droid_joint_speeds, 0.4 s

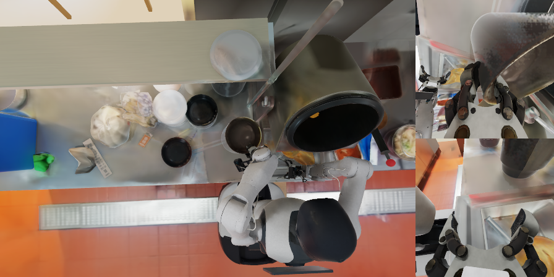R joints -162 76 90 -111 -7 11 -65, 262 -49 73, 12 94 -33, 99 -12 0, 121. L joints 107 74 -121 -116 145 2 49, 386 166 285, 23 14 -96, 83 48 27, 23. Camera 367 400 1579, 7 0 -100, -3 -100 0

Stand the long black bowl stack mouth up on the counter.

[0.00, 0.00, 0.00, 0.00, 0.00, 0.00, 0.00, 0.00, -0.06, -0.02, -0.01, 0.02, -0.03, 0.05, 0.06, 1.00]
